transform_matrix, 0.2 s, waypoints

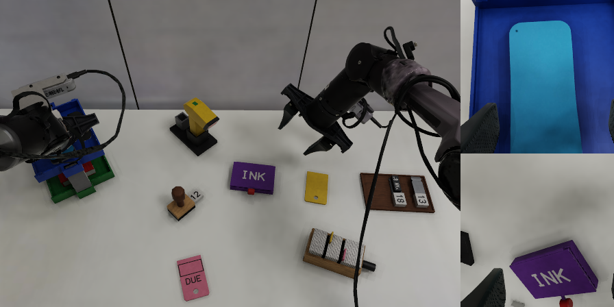R 473 -127 99, 11 39 -92, -62 -69 -36, 65. L 459 348 124, 56 31 -77, 50 -87 1, 70. Camera -2 20 688, 59 -1 -80, -2 -100 0
right matrix: 0.774 -0.624 0.108 0.473 -0.611 -0.692 0.385 -0.127 -0.166 -0.364 -0.916 0.099; gripper: 0.065
left matrix: 0.668 0.495 0.556 0.459 0.387 -0.869 0.309 0.348 0.636 0.009 -0.772 0.124; gripper: 0.070

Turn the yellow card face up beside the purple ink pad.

right matrix: 0.853 -0.516 0.071 0.447 -0.517 -0.821 0.244 -0.143 -0.068 -0.245 -0.967 0.076; gripper: 0.066
left matrix: 0.661 0.499 0.560 0.460 0.385 -0.866 0.318 0.349 0.644 0.005 -0.765 0.128
